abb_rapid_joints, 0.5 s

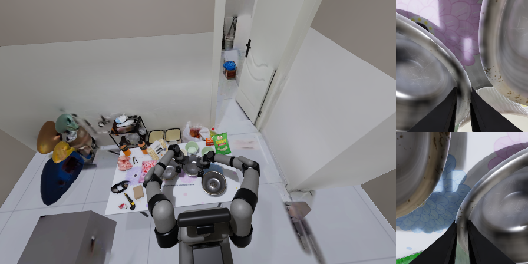R joints -64 26 -82 -81 -36 -14 -59, 455 -51 54, 12 -3 -99, 32 95 1, 13. L joints -48 18 -46 -65 -99 -71 -29, 509 107 50, 11 -5 -99, 32 95 -1, 15. Camera -105 17 1197, 63 -4 -78, -10 -99 -3
T_ROB_R: MoveAbsJ [-63.8,26.3,-82.1,-81.4,-36.1,-14.5,-59.2], vmax, fine, tool0;
T_ROB_R: g_MoveTo 12.7;
T_ROB_L: MoveAbsJ [-48.0,18.4,-46.1,-64.9,-99.2,-70.9,-28.7], vmax, fine, tool0;
T_ROB_L: g_MoveTo 15.3;

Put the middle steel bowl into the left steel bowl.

T_ROB_R: MoveAbsJ [-67.4,28.1,-81.7,-85.3,-32.3,-14.0,-62.0], vmax, fine, tool0;
T_ROB_R: g_MoveTo 0.0;
T_ROB_L: MoveAbsJ [-51.3,22.0,-46.8,-68.7,-90.2,-72.8,-34.3], vmax, fine, tool0;
T_ROB_L: g_MoveTo 0.0;
